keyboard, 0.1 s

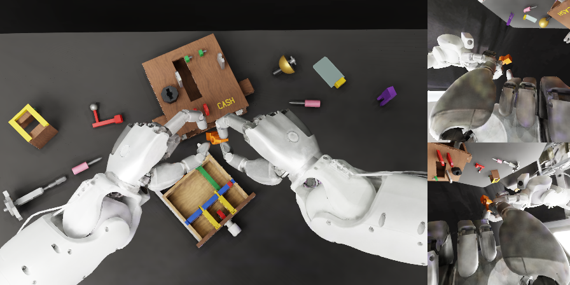R 12 783 188, -72 67 20, 5 34 -94, 3, tips -43 -85 189, -40 -95 188, -23 -75 100, -5 -78 94, 15 -85 83. L -16 788 196, 86 41 31, -17 -34 92, 22, tips -41 82 194, -39 111 194, -17 77 102, 2 78 96, 21 80 84. Camera 1026, 0 97 23, 100 0 0

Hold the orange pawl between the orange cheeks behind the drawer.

R> x3 L> a2 r11 s1 z2
